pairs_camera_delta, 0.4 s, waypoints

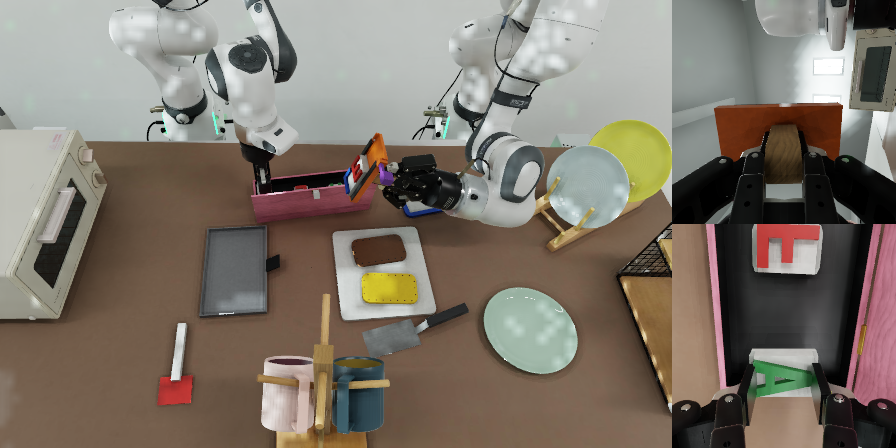R -169 -86 1098, -3 60 80, 21 78 -59, 42. L 77 -92 855, -91 -18 -37, -40 59 70, 25. Camera 894, 3 -59 -81

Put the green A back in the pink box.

R: position x=+1 y=+14 z=+19 rotation rx=-0.2 ry=+0.6 rz=-0.2 grip=-40 | L: position x=+0 y=+0 z=+0 rotation rx=+0.0 ry=+0.0 rz=-0.1 grip=-25
